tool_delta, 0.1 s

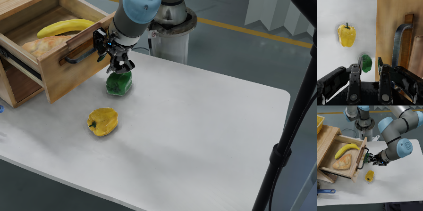R -144 680 791, -37 87 33, -65 -50 57, 36. Camera 929, 0 73 68, 100 0 0

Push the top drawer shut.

R499509505500500500501
